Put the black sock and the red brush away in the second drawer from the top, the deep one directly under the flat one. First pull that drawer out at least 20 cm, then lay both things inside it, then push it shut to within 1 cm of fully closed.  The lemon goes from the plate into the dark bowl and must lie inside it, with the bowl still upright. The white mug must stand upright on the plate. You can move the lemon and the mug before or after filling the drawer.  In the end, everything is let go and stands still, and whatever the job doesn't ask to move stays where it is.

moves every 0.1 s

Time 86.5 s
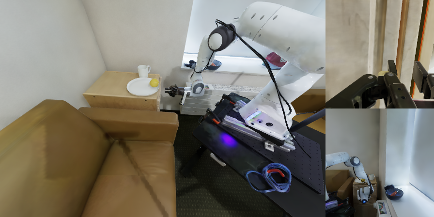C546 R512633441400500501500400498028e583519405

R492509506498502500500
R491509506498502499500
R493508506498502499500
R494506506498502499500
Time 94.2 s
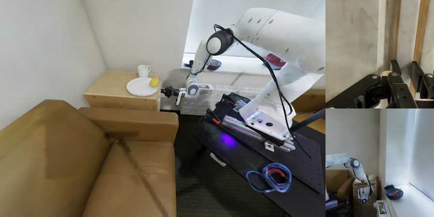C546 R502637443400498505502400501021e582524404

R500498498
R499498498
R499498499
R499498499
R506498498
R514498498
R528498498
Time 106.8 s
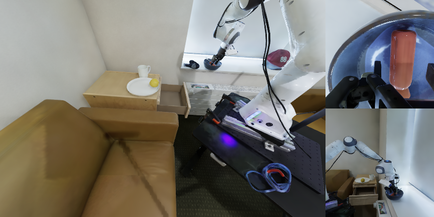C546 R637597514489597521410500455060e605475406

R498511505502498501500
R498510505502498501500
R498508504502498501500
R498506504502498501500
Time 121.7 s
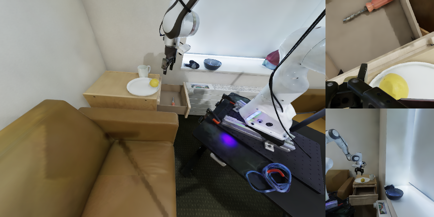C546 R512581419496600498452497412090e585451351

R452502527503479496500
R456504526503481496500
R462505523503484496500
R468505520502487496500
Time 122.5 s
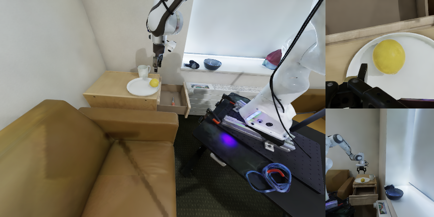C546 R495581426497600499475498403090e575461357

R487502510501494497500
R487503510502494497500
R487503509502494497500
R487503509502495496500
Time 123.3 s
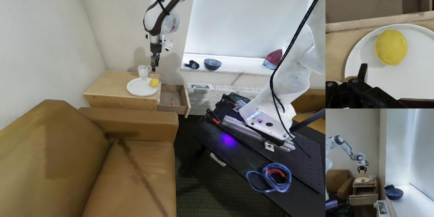C546 R491581428497600499481498402090e573464359

R497503505501498497500
R496502504501498497500
R497503504502499497500
R497503503
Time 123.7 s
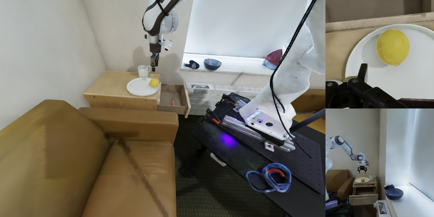C546 R490582429499600499483499401090e572465359

R499502502
hold
hold
R501498500
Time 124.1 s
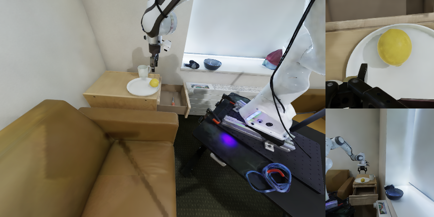C546 R489583430500600500483500401090e572466359

R501498499
R501498499
R501498499
R501498499
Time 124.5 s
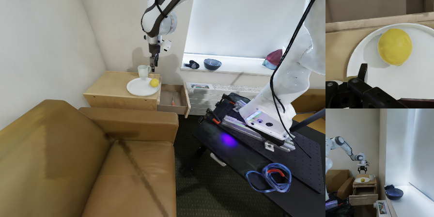C546 R489582430500600500482500402090e572466359

R501498499
R501498499
R501499499
R501499499
R501499498
R501499498
R501499498
R501499499
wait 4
R501513499499497500500
R500524499499495500500
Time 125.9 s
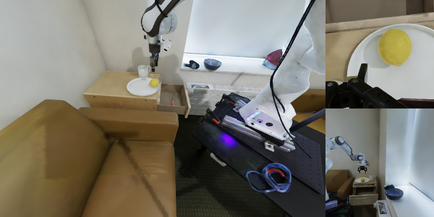C546 R490583429501600500482500402090e571466359

R499538500500492501500
R495550502500489501500
R493557505500490502500
R492556507500493503500
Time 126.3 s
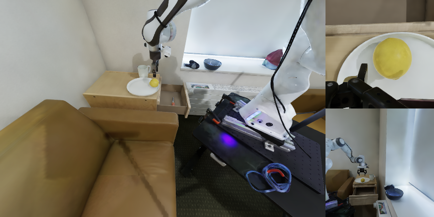C546 R492593428503600500490500401090e569470360

R490546508500495503500
R488538508500497504500
R486531507500498504500
R485527507500498505500
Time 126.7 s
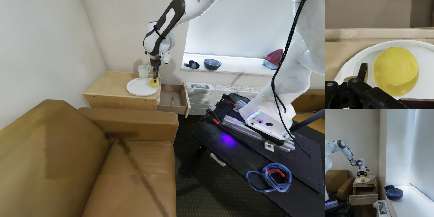C546 R492603428504600501491501400090e566475362

R486525507499498505500
R486520507499498505500
R487519507499499504500
R487518507499499504500
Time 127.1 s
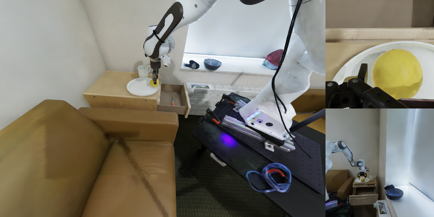C546 R492607428504600501492501400090e565477362

R487519506499499504500
R487520506499499504500
R487520506500498504500
R487518507500498505500
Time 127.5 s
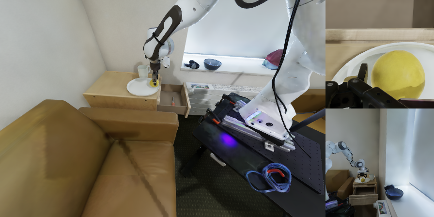C546 R492609428504600501492501400090e564478363

R487517506500499505500
R488514506499499505500
R488512506499499504500
R488511506499499504500
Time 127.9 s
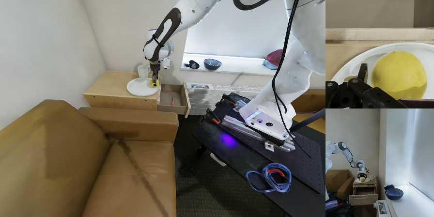C546 R492610428504600501492501400090e564479363

R488510506499499504500
R489510506499499504460
R491510506499499503460
R494508505500499502460
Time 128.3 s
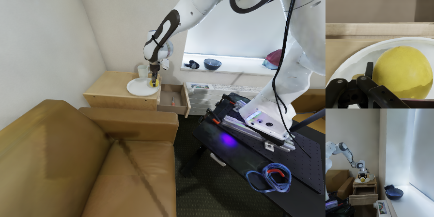C546 R490612430501600500492500400072e563481364

R496504502500499501460
R498501499500499501460
R500502498500500500460
R500502498500500500460
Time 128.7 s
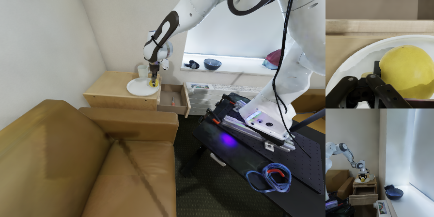C546 R489613430500600500493500400061e563482365

R500501498500500500460
R500501498
R500501498
R500501498
R500501498
R500501498
R500501498
R500501498
R501501498
R501501498
R501501498
R501501498
R501501498
R501489498
R501476498
R505456501
R510437503
R521429508
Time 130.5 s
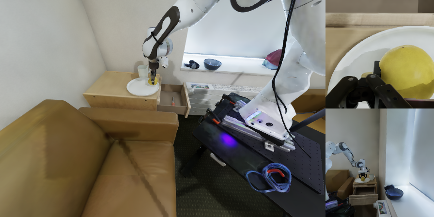C546 R487606432498600501493501400061e564479364

R533428511
R546438513499502497490
R554450514499503496490
R558462515499504496490
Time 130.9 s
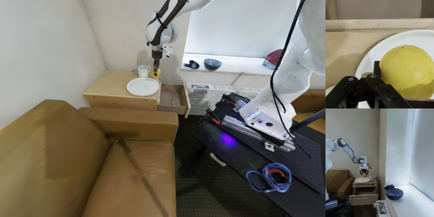C546 R493592438497600501490501400061e570470364

R560470515499504496490
R561476516498504496490
R560479517498504497490
R559480518499504498490
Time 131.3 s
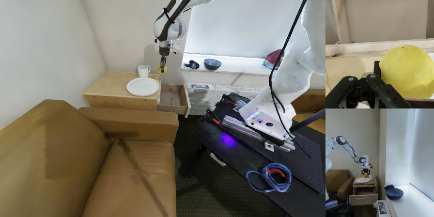C546 R507589445499600501485500401061e575465366

R558480519499504498490
R556480519500504499490e530473507
R555480519500504499490e530474508
R555481519500504499490
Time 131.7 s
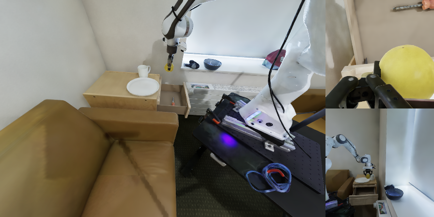C546 R520588453500600500480500402061e579462369

R553481517500504499490
R552481517500504500490
R552481517500503500490
R553481518500503499490
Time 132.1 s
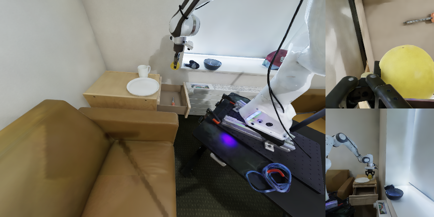C546 R533586460499600500476500403061e584459372

R553481519500504499490
R552482519500504499490
R552482518500504500490
R552482518499504500490
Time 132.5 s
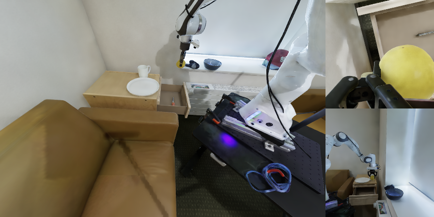C546 R546585468500600501471501404061e587458375

R551482517499504500490
R550482517499504500490
R550482516499505500490
R549483515499505500490
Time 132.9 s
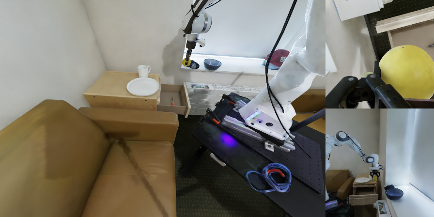C546 R559584477501600502467502406061e590457379

R549483515498505501490
R548483515498505501490e524489508
R547483515498505501490
R546482516498505501490
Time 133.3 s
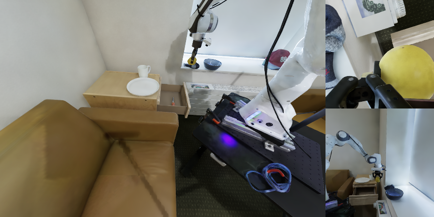C546 R573583484501600502462502408061e594457383

R544481517498504501490
R543481518498504501490
R543481519497504501490
R543482520497504501490
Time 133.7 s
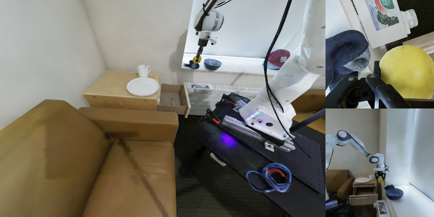C546 R585581491500600502458502409061e598457386

R544484521497505501490
R544486522498505500490
R544488523498505500490
R544489523498505500490
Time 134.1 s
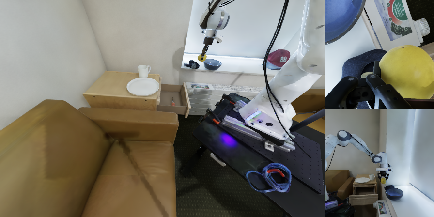C546 R598579498500600502453502412061e602459391

R543488524497505500490
R544488525497505500490
R544487525498505500490
R544487526498505500490
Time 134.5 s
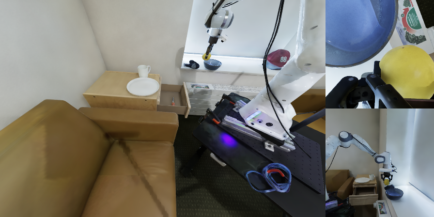C546 R611578505500600502449501414061e606462396

R544487525498505500490
R543487525498504500490e518512519
R540488523498504500490e518512518
R531488518498503500490
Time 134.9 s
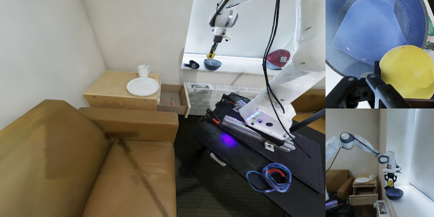C546 R623578513500600502445502417061e610466401

R526489514497503500490
R520489511497502500490
R517489509498502500490
R515489508
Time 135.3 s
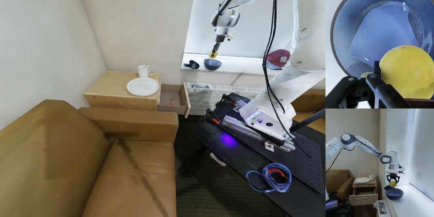C546 R629577517500600502443502418061e612469405

R511489505
R510489503
R509489503
R510488502498501501490
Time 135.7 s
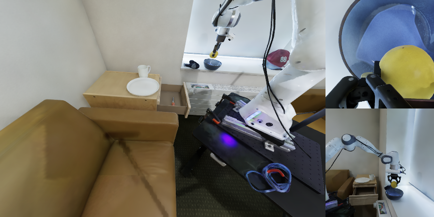C546 R631577518500600502443502418061e613470406

R511488503498502501490
R509488502498502501490
R508489501
R506489500
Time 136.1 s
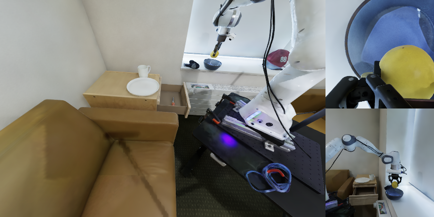C546 R633577520500600502442502419061e614471407

R504489498
R503489498
R503489497
R503489497
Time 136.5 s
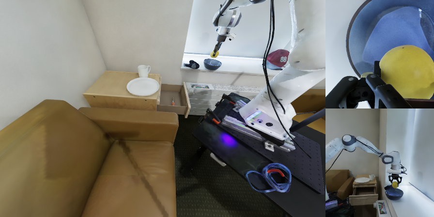C546 R633577520500600502442502419061e614471407

R503489497
R503489497
R503491497
R502494497
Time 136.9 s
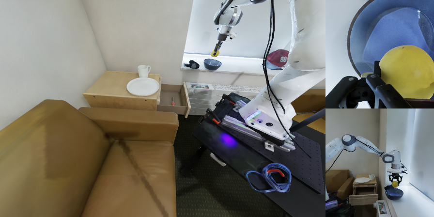C546 R634575520499600501441500419061e615471407

R501496497
R500497497
R500498497
R500499497
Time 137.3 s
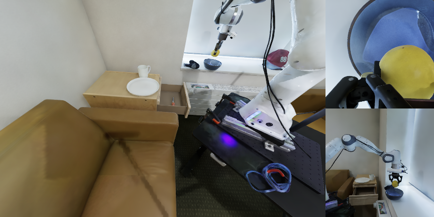C546 R634574520499600500441500419061e615471407

R500500497
R500501497
R500501497
R500501497
R500501498
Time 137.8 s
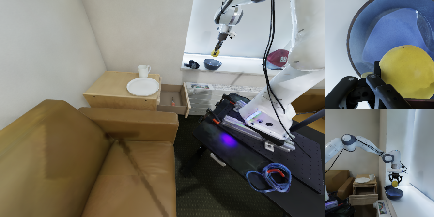C546 R634574520499600500441500419061e615471407

R501500498
hold
hold
hold
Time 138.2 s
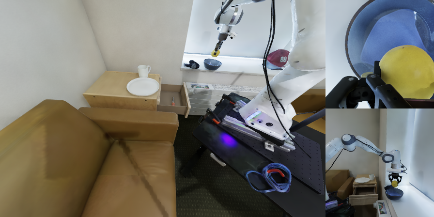C546 R634574519499600500441499419061e615470407

hold
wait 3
R500513503
R500525504
R500539505
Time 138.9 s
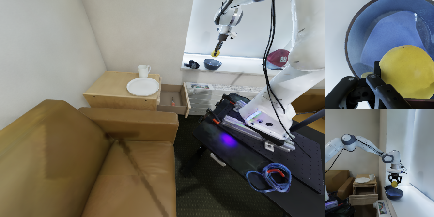C546 R635576518500600500441500419061e615471407

R499548506
R499542508
R499540509
R499535510
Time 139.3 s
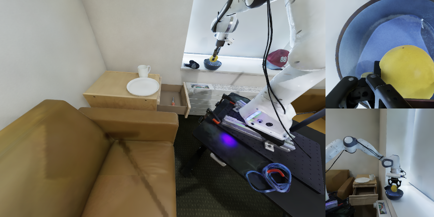C546 R635587518502600499442501419061e614475409

R498531511501501503490
R498525511501501503490
R498522511501500503490
R497520512501500503490
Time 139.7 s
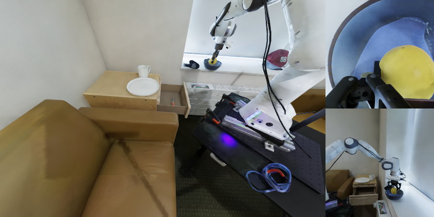C546 R635593517503600498441500419061e613478411

R497519513502500504490
R497519513502500504490
R498518513502500504490
R498518513501500503490
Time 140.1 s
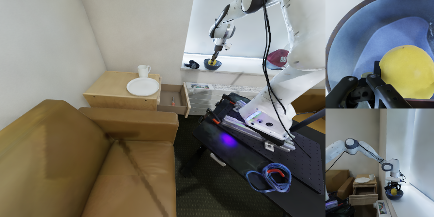C546 R635596517503600499441501419061e613479412

R498518513501500503490
R497516513501499503490
R497514513502500503490
R497511512502500504490
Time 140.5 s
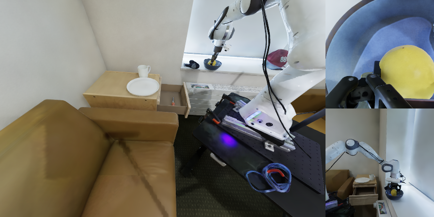C546 R635598517503600499441501419061e613481412

R497509512502500504490
R498508511501500504490
R498508511501500504490
R499508510501499503490
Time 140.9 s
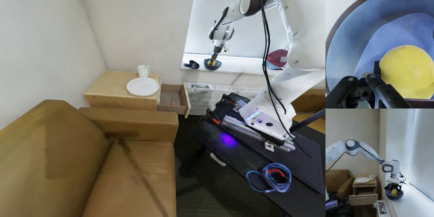C546 R634599519501600500440500420061e614482413

R499506507
R499504504
R498501501
R498499500
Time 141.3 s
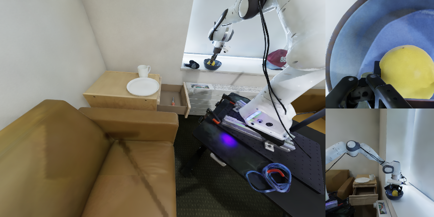C546 R635601521500600501441500419061e615484414

R499498498
R499498497
R500499497
R500499496
R500499496
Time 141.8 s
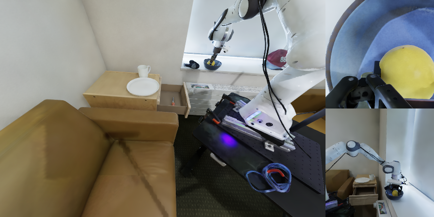C546 R634601521500600501441500419061e615484414

R500499497
R500499497
R500498498
R501498498
R501498498
R501498498
R501498498
R501498498
R500498498
R500499498
R500499498
